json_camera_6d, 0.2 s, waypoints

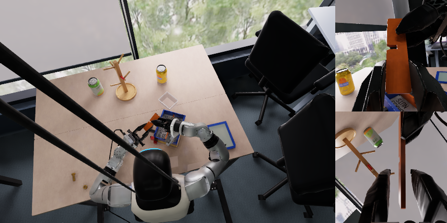R -55 43 906, -88 -19 44, -48 24 -85, 24. L -93 72 927, 72 -70 -3, 68 71 -19, 25. Camera 1041, -2 -46 -89
{"right": {"position": [-0.055, 0.043, 0.906], "rotation": [-0.051, 0.954, 0.297, -0.478, 0.237, -0.845], "gripper": 0.024}, "left": {"position": [-0.093, 0.072, 0.927], "rotation": [-0.148, -0.116, -0.982, 0.683, 0.706, -0.187], "gripper": 0.025}}

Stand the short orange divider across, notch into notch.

{"right": {"position": [-0.055, 0.042, 0.906], "rotation": [-0.054, 0.954, 0.297, -0.478, 0.236, -0.846], "gripper": 0.023}, "left": {"position": [-0.093, 0.071, 0.927], "rotation": [-0.149, -0.117, -0.982, 0.682, 0.707, -0.188], "gripper": 0.000}}
